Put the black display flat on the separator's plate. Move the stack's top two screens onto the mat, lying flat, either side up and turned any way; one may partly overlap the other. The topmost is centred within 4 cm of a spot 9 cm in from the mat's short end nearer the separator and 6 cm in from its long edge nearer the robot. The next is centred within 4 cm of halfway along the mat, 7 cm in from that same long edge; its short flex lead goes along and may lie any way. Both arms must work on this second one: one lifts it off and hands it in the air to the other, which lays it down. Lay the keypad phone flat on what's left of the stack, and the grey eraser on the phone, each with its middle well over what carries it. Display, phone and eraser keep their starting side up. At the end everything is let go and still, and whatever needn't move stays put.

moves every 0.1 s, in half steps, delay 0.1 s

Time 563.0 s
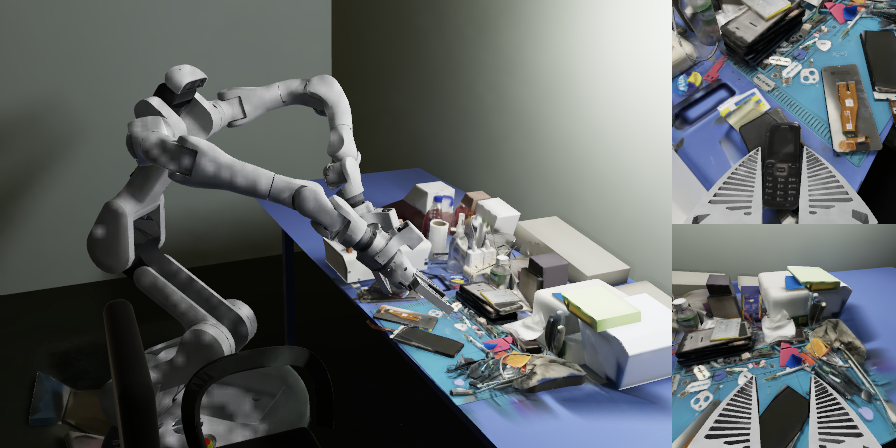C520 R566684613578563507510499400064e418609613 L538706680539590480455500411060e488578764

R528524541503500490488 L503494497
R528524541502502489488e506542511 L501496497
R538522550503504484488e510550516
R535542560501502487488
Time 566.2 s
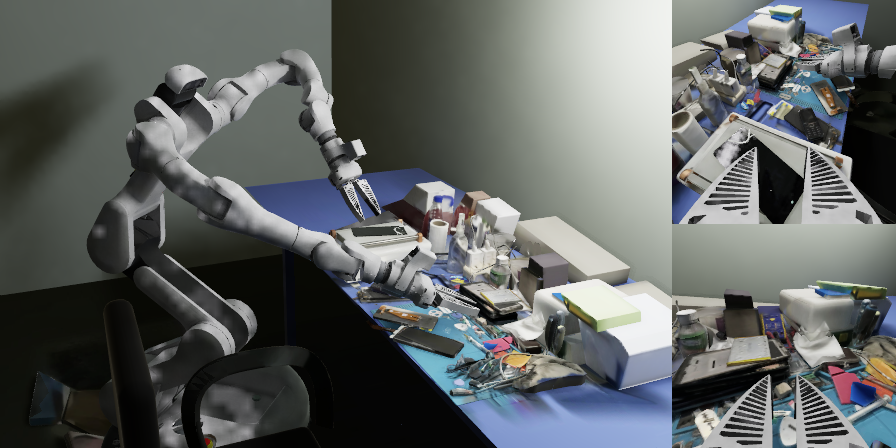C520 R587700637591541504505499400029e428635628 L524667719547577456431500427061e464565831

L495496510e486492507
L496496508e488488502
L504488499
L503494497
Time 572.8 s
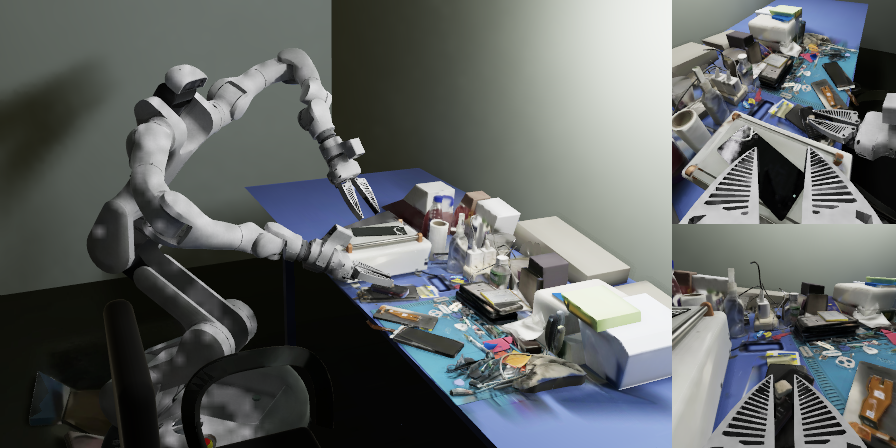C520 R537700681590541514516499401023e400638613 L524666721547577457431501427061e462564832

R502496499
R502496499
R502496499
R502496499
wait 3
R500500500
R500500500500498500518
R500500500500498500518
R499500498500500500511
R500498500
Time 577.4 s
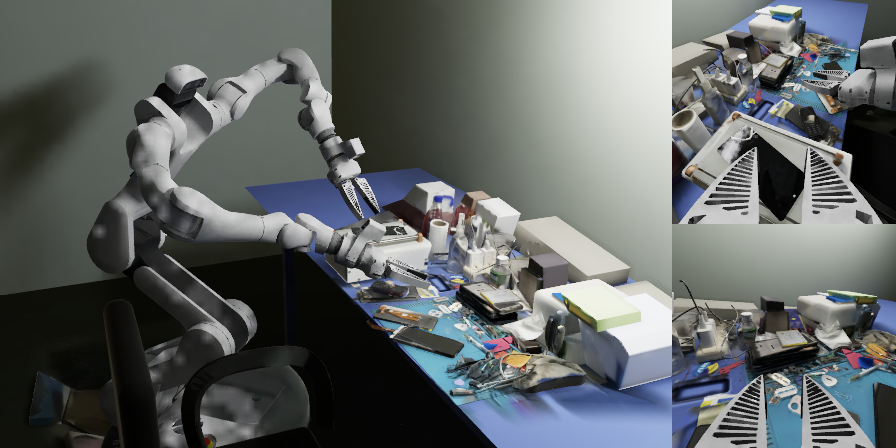C520 R561691658592540498498498400047e410638617 L524666721547577457431501427061e462564832

R555518482502506499500
R549520484e529524532
R541520489503504501500
R527526492
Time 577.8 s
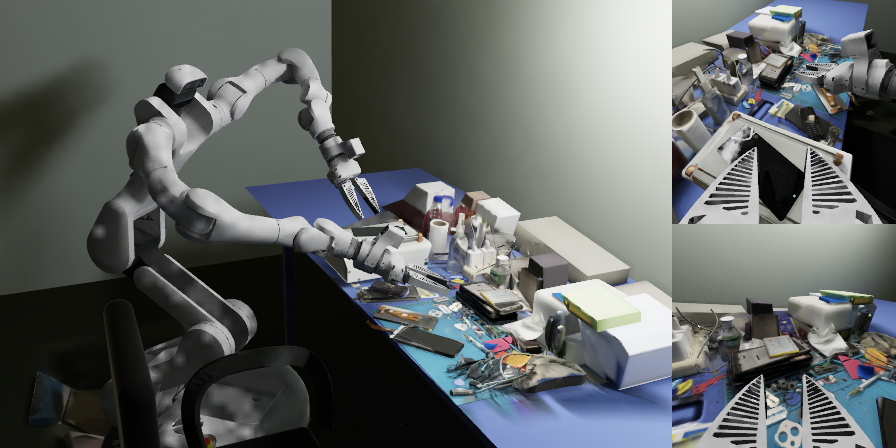C520 R572693653592539494494499400047e417640622 L524666721547577457431501427061e462564832

R515516501
R513514500
R513518501503502501500
R513516500
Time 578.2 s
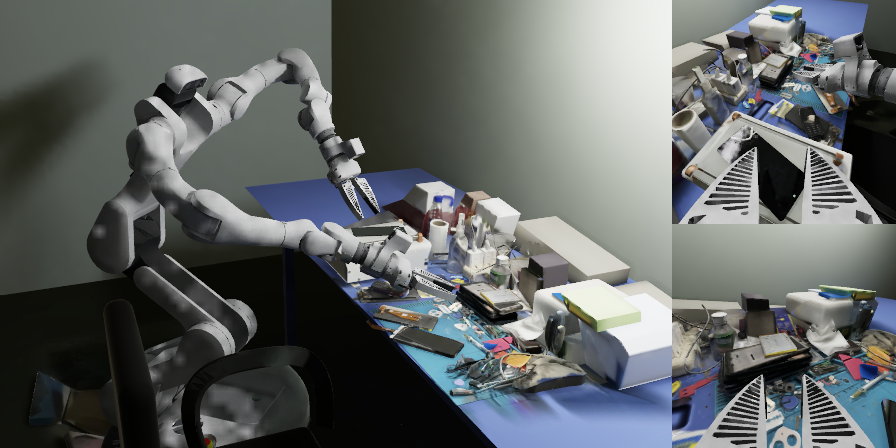C520 R576697651591540493493498400047e420642626 L524666720547577457431501427061e462564832

R510512503
R509512501
R508510504
R508510504
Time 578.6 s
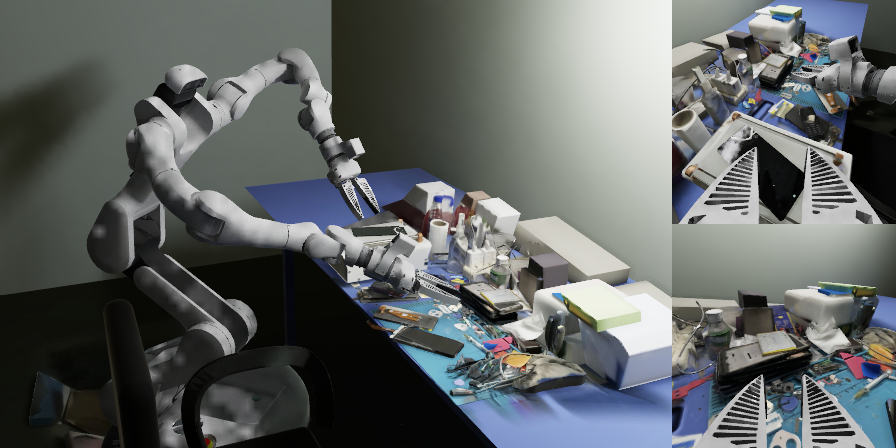C520 R578699651591541493493499400047e422643628 L524666720547577457431501427061e462564832

R508510504
R507508502
R503504503
R501502504
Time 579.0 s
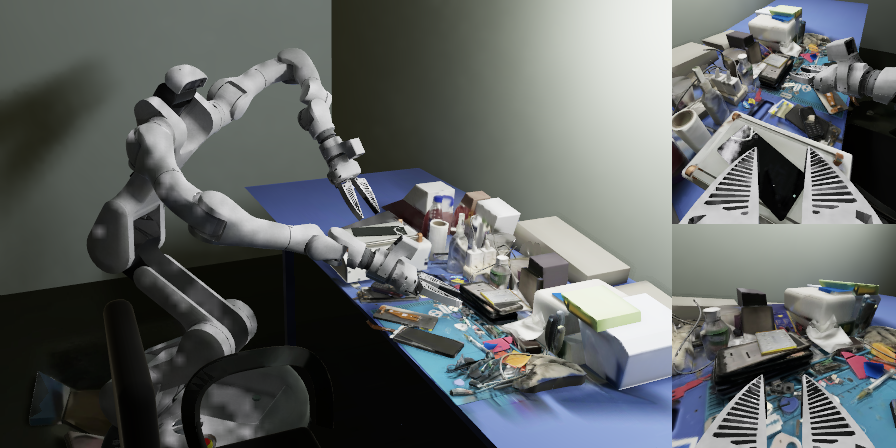C520 R579700651591541493492499400047e423644629 L524666721547577457431501427061e462564832

R500502504
R500502504
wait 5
R508512499
R515520499
R515520499
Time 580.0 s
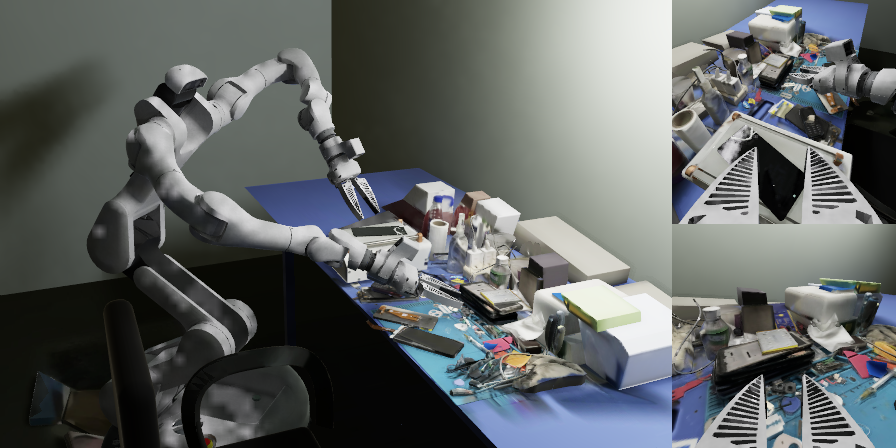C520 R580701651591541493493500400047e423644630 L524666720547577457431501427061e462564832

R511516500
R509514501
R508514499
R506512500
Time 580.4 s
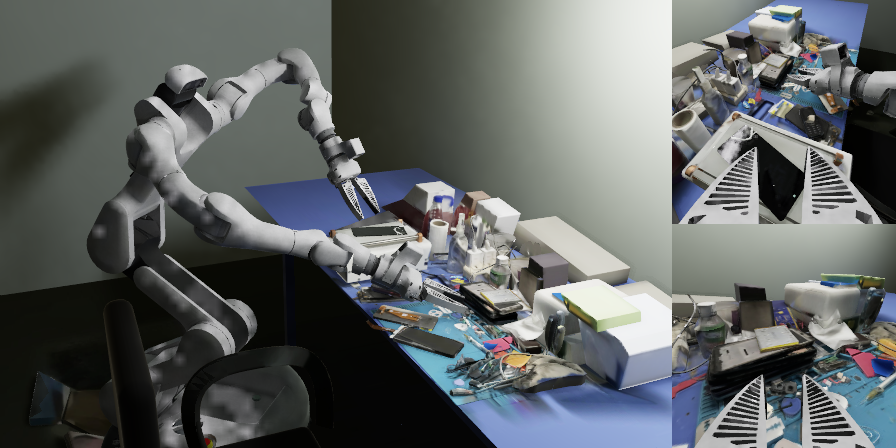C520 R583704651591540493492500400047e425646633 L524666720547577457431501427061e462564832

R504510500
R504510500
R504512500
R504510499
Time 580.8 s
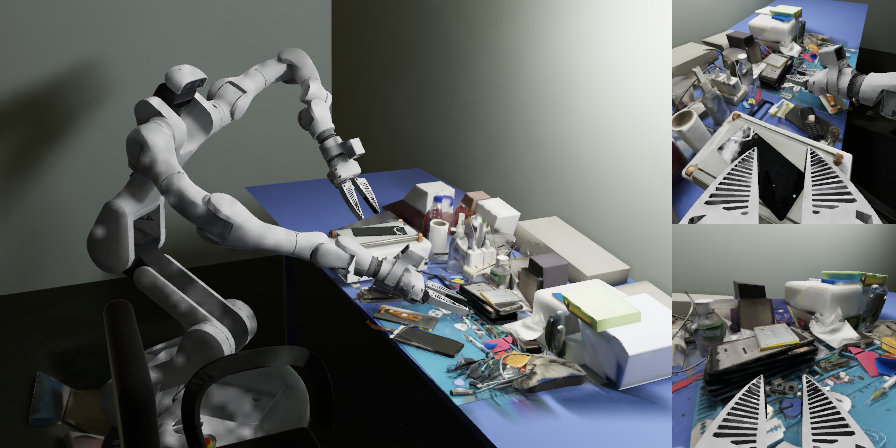C520 R584706651591540493492500400047e426647635 L524666720547577457431501427061e462564832

R502508499498502501495
R500504500498502501495
R498502501500500500495
R499502498500500500495
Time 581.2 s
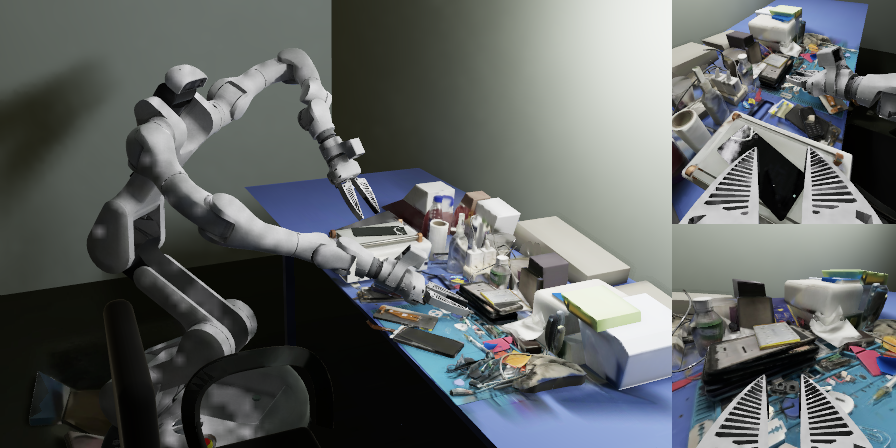C520 R584707651591540492492500400041e427647636 L524666720547577457431501427061e462564832

R499502498498500501495
R499502498498500501495
R499502498500500500495
R499502498500500500495
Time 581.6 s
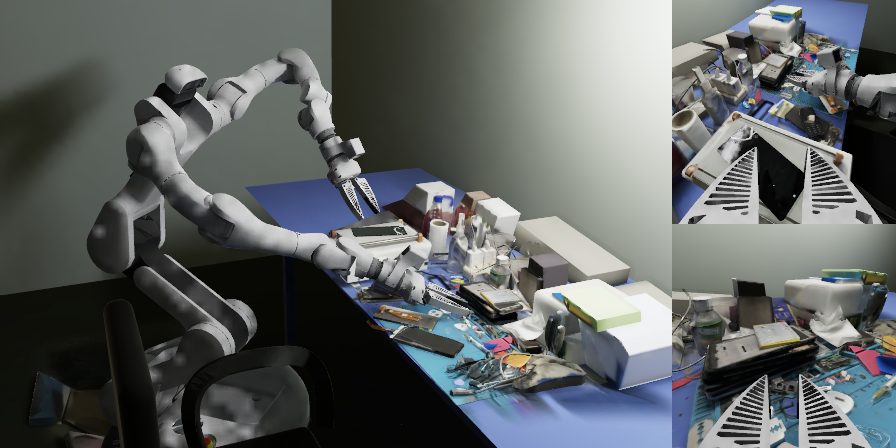C520 R584707651591540492492500400036e427647636 L524666720547577457431501427061e462564832

R500500500500500500495
R500500500500500500508
hold
hold
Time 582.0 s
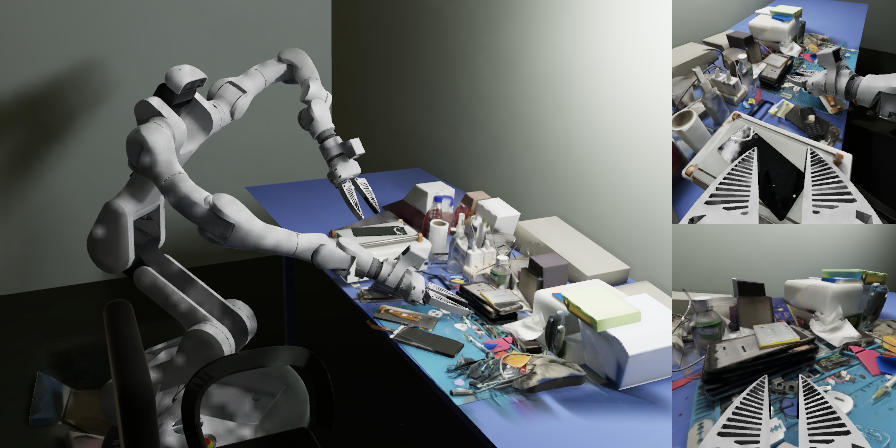C520 R584707651591540492492500400036e427647636 L524666720547577457431501427061e462564832

hold
R500496500
R500490500
R500488496500496500500
R505486490
R509488479500488500500
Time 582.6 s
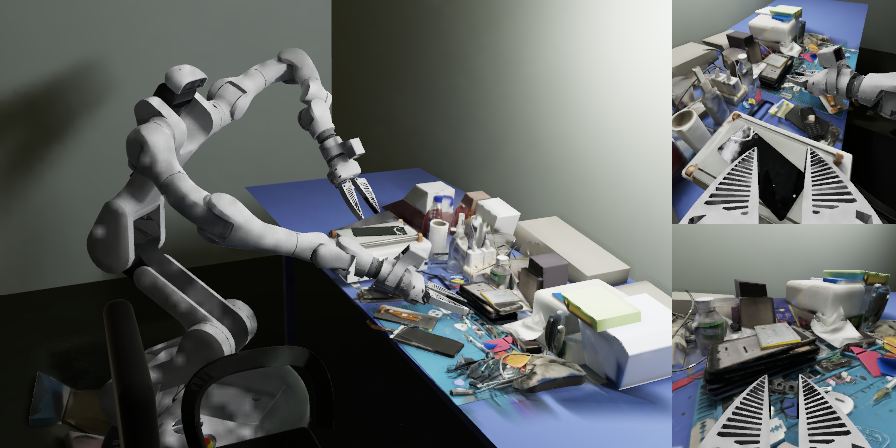C520 R584706651591541494494500400036e426646635 L524666720547577457431501427061e462564832

R515490477500484500500
R512490470497490499500
R510494481497492499500
R510498486500492500500
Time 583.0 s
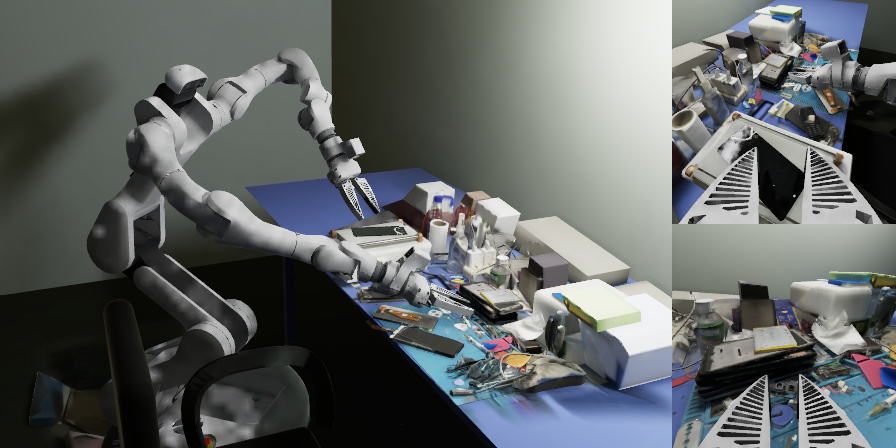C520 R586706648591541503503499400036e427645634 L524666720547577457431501427061e462564832

R512496487499492498500
R512496491499492498500
R509498495
R506500498
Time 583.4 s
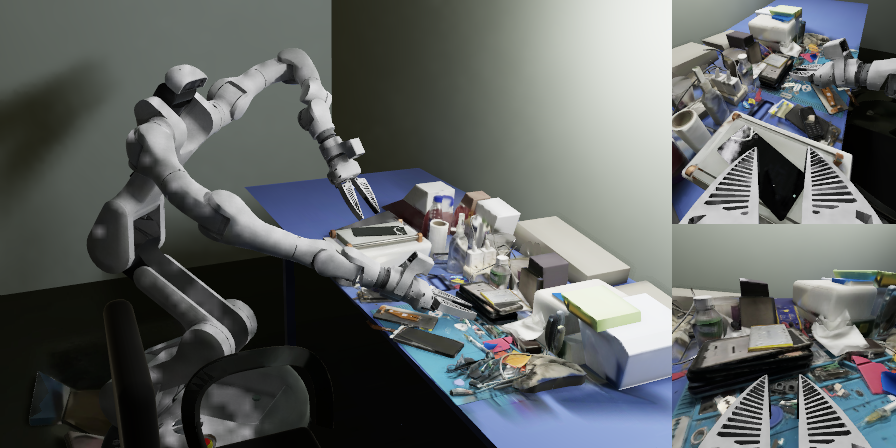C520 R587707645591541507508499400036e427645634 L524666720547577457431501427061e462564832

R505500502
R503502503
R501504504
R500504504
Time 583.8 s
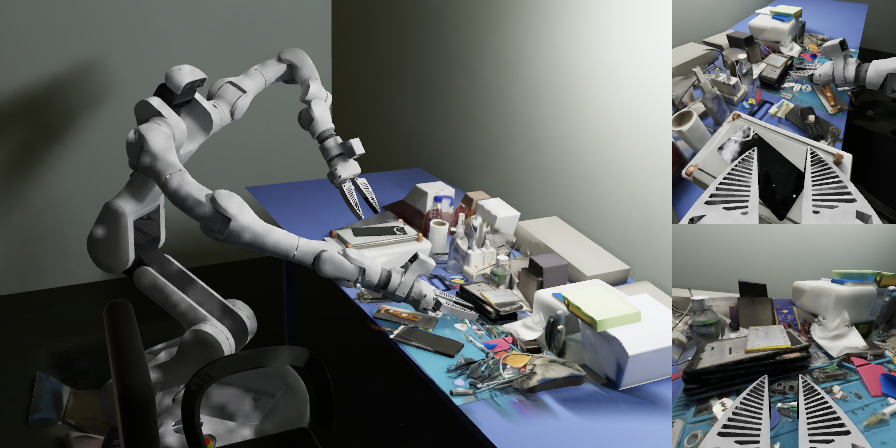C520 R588707645591540507508499400036e428645635 L524666720547577457431501427061e462564832

R500502504
hold
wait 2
R501498502500498500514
R501498502500498500511
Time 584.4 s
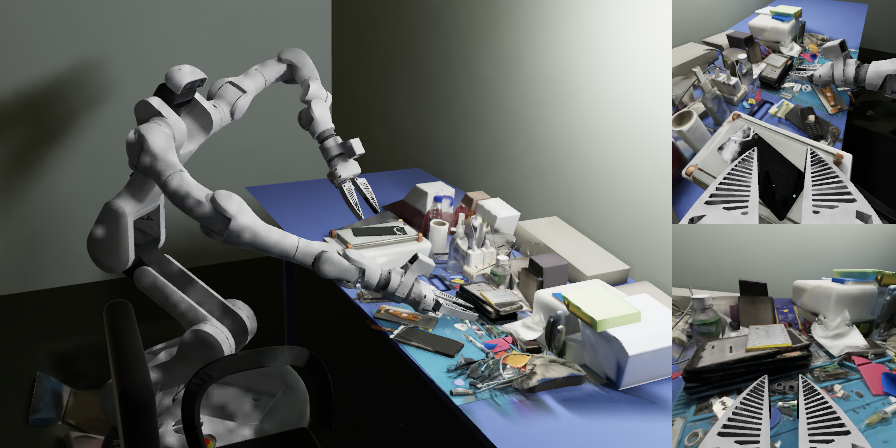C520 R588707645591540507508499400039e428645636 L524666720547577457431501427061e462564832

R499498498500500500506
R500496500
R497484497
R494472496
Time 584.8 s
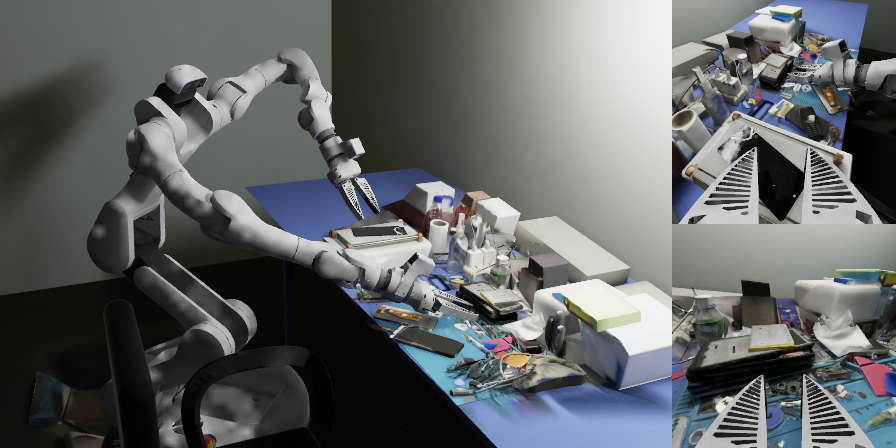C520 R587707646591540508509499400046e427644633 L524666720547577457431501427061e462564832

R476450494
R460432491
R441426485
R432428483
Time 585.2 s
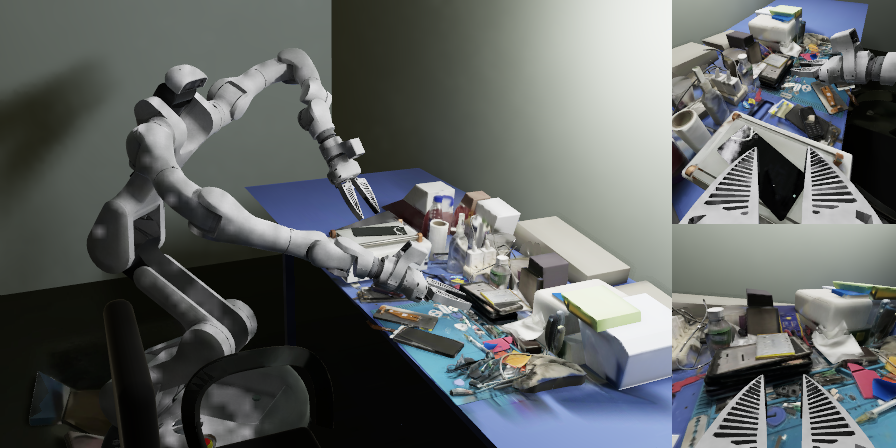C520 R580696646591541508509499400046e420639624 L524666720547577457431501427061e462564832

R432438483
R439446484e438484459
R465468487e463496480
R482506492
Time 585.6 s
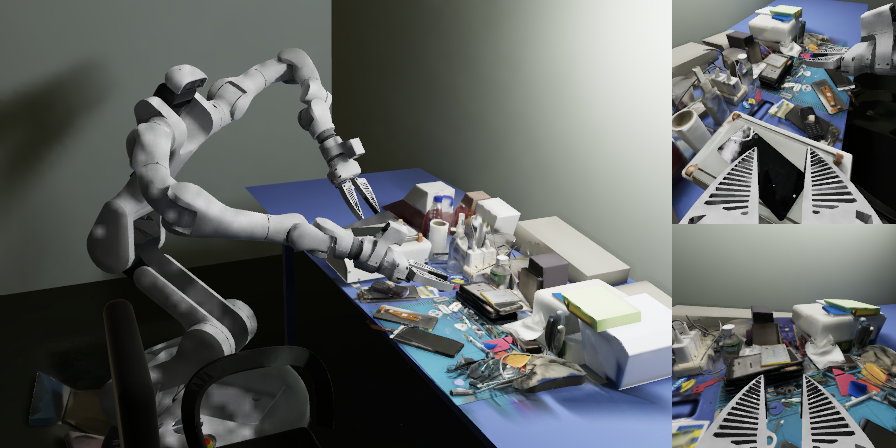C520 R569685644592539508509499400046e411635616 L524666720547577457431501427061e462564832

R493510498
R496504501
R497504499
R497504499
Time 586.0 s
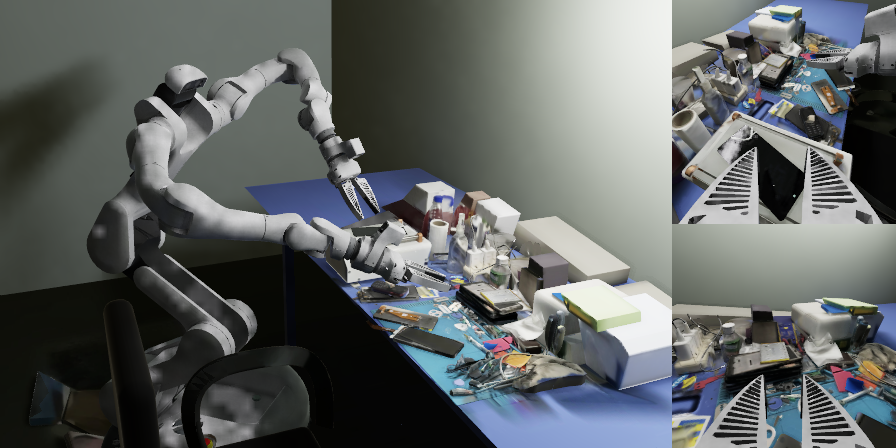C520 R569686644591540508509499400046e409635615 L524666720547577457431501427061e462564832

hold
hold
hold
hold
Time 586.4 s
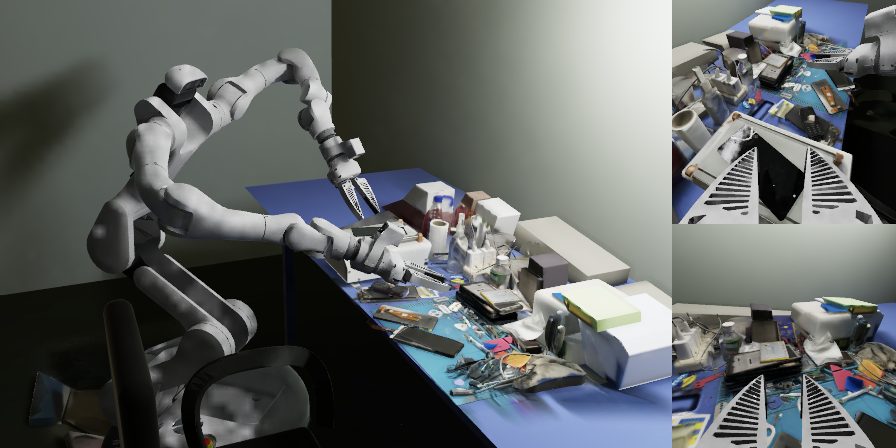C520 R569686644591540508509499400046e409635615 L524666720547577457431501427061e462564832

hold
hold
hold
hold
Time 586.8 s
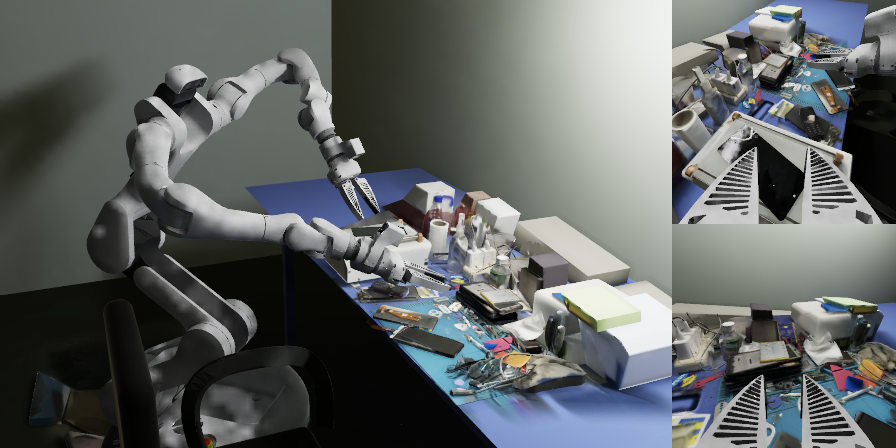C520 R569686644591540508509499400046e409635615 L524666720547577457431501427061e462564832

hold
hold
hold
hold
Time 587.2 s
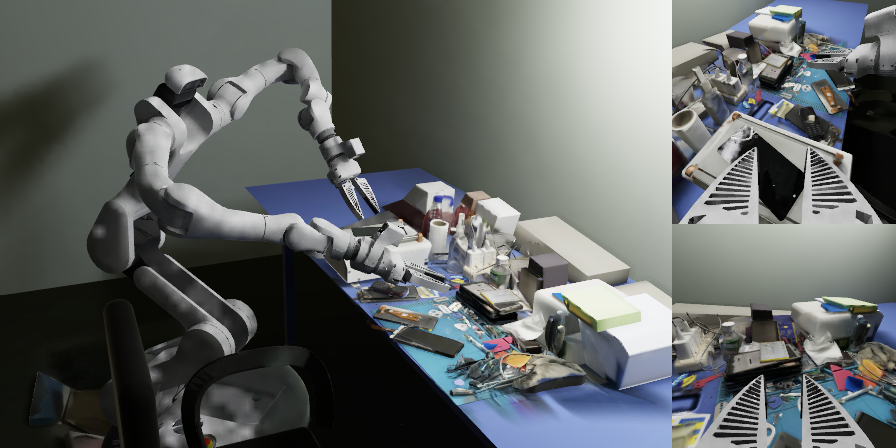C520 R569686644591540508509499400046e409635615 L524666720547577457431501427061e462564832

hold
hold
hold
hold
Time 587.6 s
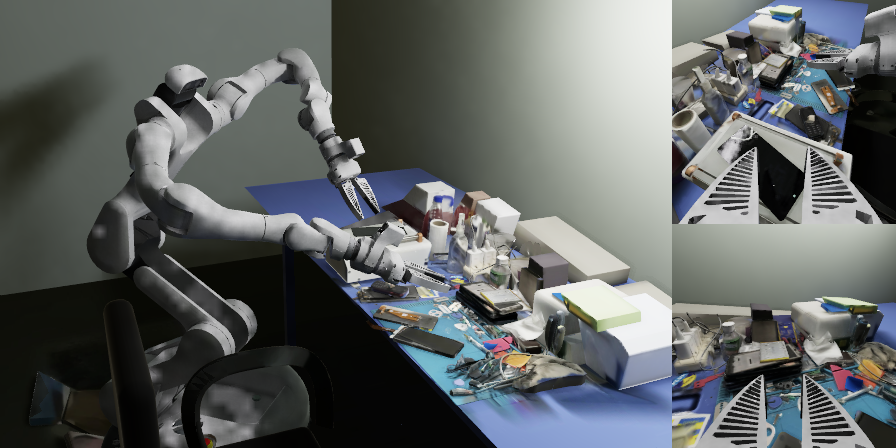C520 R569686644591540508509499400046e409635615 L524666720547577457431501427061e462564832

done
